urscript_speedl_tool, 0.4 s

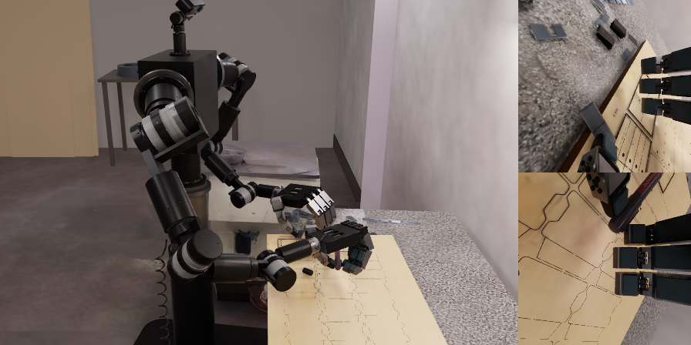R 248 804 1378, 11 99 -2, -98 11 14, 8, tips -112 -71 126, -97 -96 121, -63 -100 116, -41 -119 110. L 168 831 1667, 23 97 -5, 97 -24 -10, 71, tips -113 58 136, -128 137 136, -103 156 136, -78 175 128. Base. Camera 875, 0 34 94, 100 0 0

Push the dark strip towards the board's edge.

speedl(in_tool([0.000, 0.000, 0.000, 0.00, 0.00, 0.00]), a=5) # right
rq_move(238) # right
set_thumb([0.000, 0.000, 0.000]) # right
set_index([0.000, 0.000, 0.000]) # right
set_middle([0.000, 0.000, 0.000]) # right
set_ring([0.000, 0.000, 0.000]) # right
speedl(in_tool([0.052, -0.017, -0.040, 0.07, -0.05, 0.04]), a=5) # left
rq_move(137) # left
set_thumb([0.003, 0.007, -0.004]) # left
set_index([0.028, -0.034, -0.004]) # left
set_middle([0.029, -0.037, -0.004]) # left
set_ring([0.028, -0.039, -0.003]) # left
set_base([0.000, 0.000, 0.000])
